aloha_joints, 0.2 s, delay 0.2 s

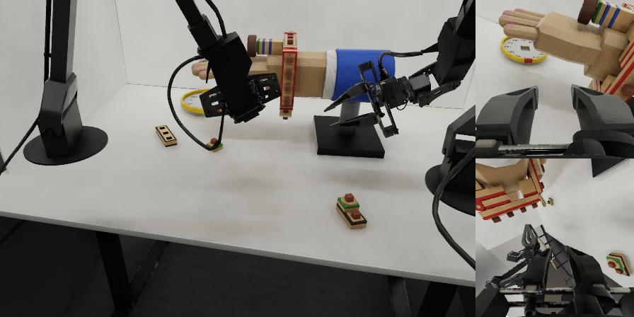R joints -4 16 44 68 70 -39, 270 -125 157, -9 89 -46, -29 -46 -84, 27. L joints -70 16 47 89 71 -167, 290 76 179, 93 20 -30, 28 -93 25, 35. Camera -451 -73 476, 84 17 -52, 20 -98 0
[-1.227, 0.274, 0.816, 1.546, 1.234, -2.916, 0.52, -0.078, 0.271, 0.770, 1.185, 1.228, -0.672, 0.40]

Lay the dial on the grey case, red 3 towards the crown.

[-1.171, -0.242, 0.936, 1.199, 1.105, -2.599, 0.50, 0.006, 0.212, 0.675, 0.991, 1.241, -0.730, 0.42]
